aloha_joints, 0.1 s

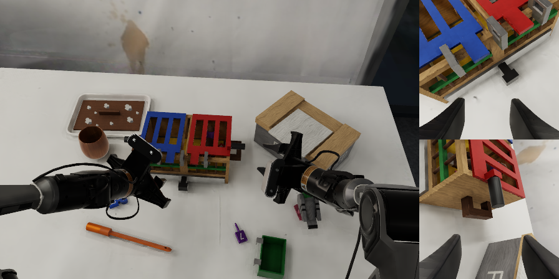R joints -7 97 -34 -60 -46 -28, 369 -162 131, 67 61 -43, 63 -15 76, 52. L joints -45 82 -37 56 14 -56, 296 96 127, 62 -27 -74, -55 -82 -16, 39. Camera -152 -69 821, 63 5 -77, 8 -100 0
[-0.791, 1.439, -0.650, 0.973, 0.246, -0.981, 0.39, -0.121, 1.692, -0.587, -1.051, -0.797, -0.481, 0.52]

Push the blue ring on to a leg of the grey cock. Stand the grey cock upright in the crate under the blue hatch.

[-0.568, 1.388, -0.498, 1.151, -0.052, -0.848, 0.39, -0.051, 1.569, -0.503, -0.810, -0.613, -0.591, 0.54]
